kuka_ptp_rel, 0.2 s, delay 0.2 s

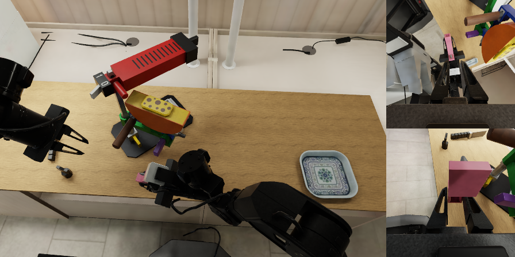R joints 53 133 -56 -48 22 -20, 270 134 143, 23 89 -40, 97 -17 18, 22. L joints -1 103 -94 75 -27 -71, 271 243 307, 13 -44 -89, 90 -31 29, 16. Camera 40 -6 774, 53 4 -85, 7 -100 0

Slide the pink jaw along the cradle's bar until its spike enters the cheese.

R: PTP_REL {A1 -4.29, A2 -1.08, A3 4.77, A4 -3.17, A5 4.13, A6 3.33}
R: GRIP(11.2)
L: GRIP(16.7)
